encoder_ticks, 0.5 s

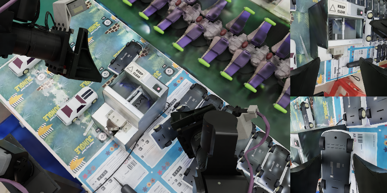R joints 42 108 78 -10 -3 63, 360 68 127, 53 55 -65, -11 -71 -70, 54. L joints 16 68 67 -53 36 -10, 279 283 227, 62 -43 -66, 4 -82 58, 68. Camera 150 -3 758, 29 27 -92, 68 -74 0
2526,3281,2940,1933,2015,2765,54,2232,2821,2806,1446,2457,1929,68

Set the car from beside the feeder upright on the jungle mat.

2434,3253,2776,2386,1691,2993,36,2118,2749,2558,1937,2621,1378,74
